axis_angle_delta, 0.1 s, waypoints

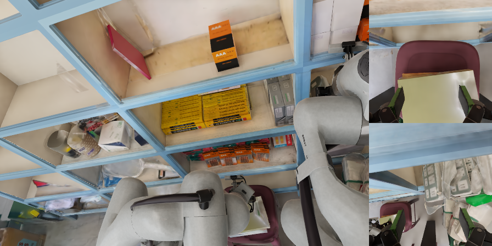R 346 -361 284, 48 1 -88, -3 -100 -3, 87. L 202 16 -269, 36 7 -93, 10 -99 -4, 88. Camera -158 -197 1006, 51 34 -79, 10 -94 -33

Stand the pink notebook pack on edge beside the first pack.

right gripper: 8.7
left position: -0.8 -1.8 -0.6; rotation: -0.81 0.50 -0.30 2.7; gripper: 8.7
